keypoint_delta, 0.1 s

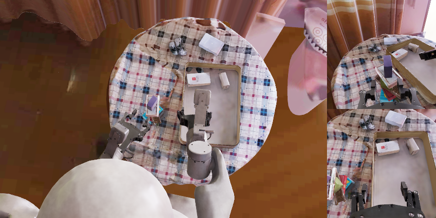R 100 1147 337, 3 70 71, 100 0 -4, 64. L -70 1145 317, 50 27 83, 86 0 -51, 41. Camera 1295, 0 96 29, 100 0 0

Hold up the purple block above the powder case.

R496501505505500498496499499 L506501504497498502505498498
